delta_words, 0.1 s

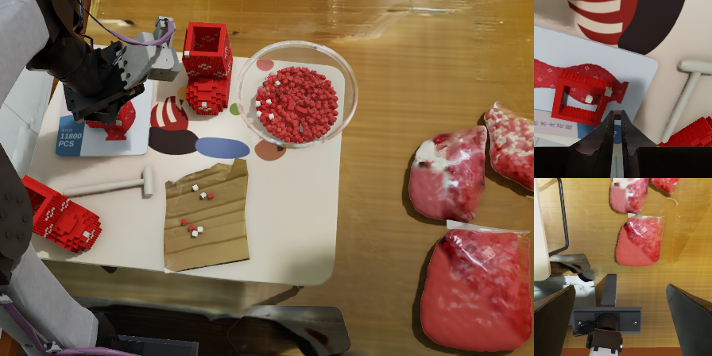R 287 413 200, 4 88 47, 100 -1 -7, 87. L -260 674 318, 25 97 1, 30 -6 -95, 6. Camera 737, -4 95 31, 100 4 0

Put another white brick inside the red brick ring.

R right 0 tipaway 0 L left 29 down 12 away 34 tipaway 3 cw 8 tipleft 1 close 5
